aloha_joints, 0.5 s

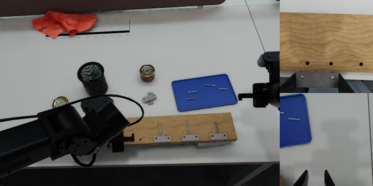R joints 1 77 57 -38 2 2, 337 -295 122, 50 0 -86, 1 -100 1, 20. L joints -50 77 55 -53 -20 -52, 216 132 94, 34 2 -94, 5 -100 0, 46. Camera -3 -10 691, 53 7 -85, 3 -100 -7
[-0.874, 1.347, 0.963, -0.931, -0.347, -0.900, 0.52, 0.017, 1.345, 0.995, -0.672, 0.036, 0.030, 0.22]

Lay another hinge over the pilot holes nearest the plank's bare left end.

[-0.855, 1.387, 0.899, -0.825, -0.343, -0.882, 0.46, 0.017, 1.345, 0.995, -0.672, 0.036, 0.030, 0.23]
